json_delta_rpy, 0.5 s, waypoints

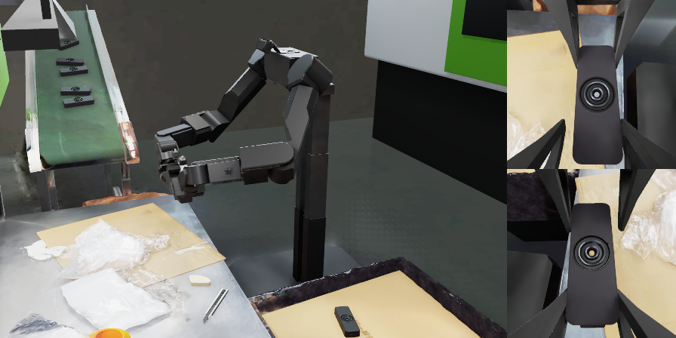R 576 89 127, -7 70 -71, 100 9 0, 43. L 571 174 133, 9 -70 -70, -99 -12 -1, 56. Base. Camera 896 1883 860, -30 -89 -34, -95 32 0

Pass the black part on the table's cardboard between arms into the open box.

{"right": {"position": {"x": 0.0, "y": 0.1, "z": 0.0}, "grip": 0.00}, "left": {"position": {"x": -4.4, "y": 3.3, "z": -6.6}, "rotation": {"roll": 0.6, "pitch": 0.6, "yaw": 0.2}, "grip": 0.00}}
